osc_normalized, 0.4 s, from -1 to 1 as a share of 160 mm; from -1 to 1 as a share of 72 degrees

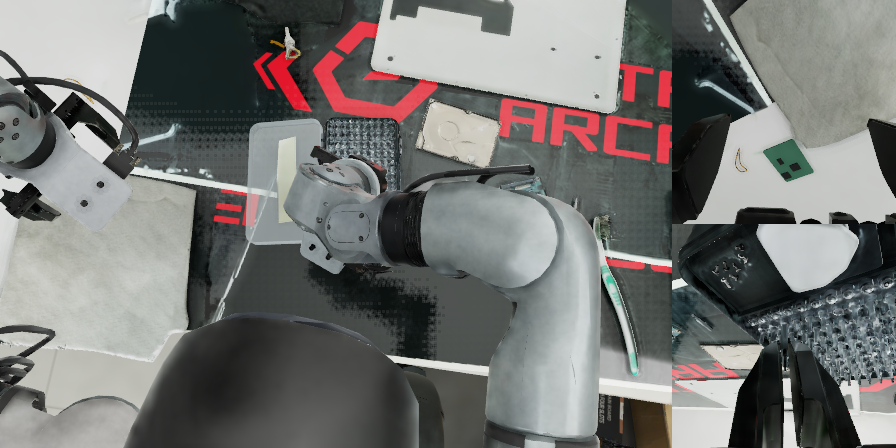R 300 -19 60, 38 -28 -88, 39 91 -13, 3. L 232 276 137, -1 0 -100, -88 48 1, 81. Camera 106 -5 692, 22 4 -98, 17 -99 0

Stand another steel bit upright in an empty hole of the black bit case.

[-0.018, -0.006, -0.024, 0.032, -0.102, 0.002, 1.00, 0.000, 0.000, 0.000, 0.000, 0.000, 0.000, -0.99]
